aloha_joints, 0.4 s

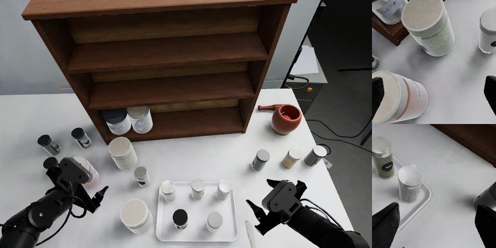R joints 15 37 -16 33 29 -56, 195 -209 171, 69 37 -63, 58 -79 17, 75. L joints 9 58 -29 -29 25 67, 275 272 164, 66 -25 -71, -60 -75 -30, 100. Camera 9 -3 778, 58 -2 -81, -6 -100 -2
[0.162, 1.010, -0.513, -0.499, 0.439, 1.175, 1.00, 0.269, 0.644, -0.286, 0.579, 0.511, -0.975, 0.75]

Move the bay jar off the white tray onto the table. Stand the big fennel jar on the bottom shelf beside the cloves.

[0.274, 1.439, -0.824, -0.781, 0.685, 1.585, 1.00, 0.255, 0.997, -0.480, 0.654, 0.671, -1.328, 0.74]
